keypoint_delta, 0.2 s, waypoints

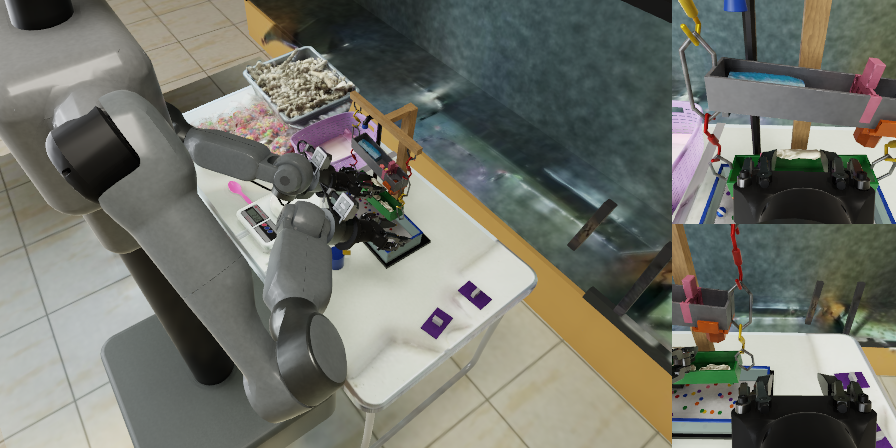R 151 874 689, 70 58 41, 55 -7 -83, 59. L 108 903 878, 74 51 44, 55 -7 -83, 57. Camera 1059, 0 77 63, 100 0 0

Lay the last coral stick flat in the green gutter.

R500500500503499497497500505 L500503499495499512505497494
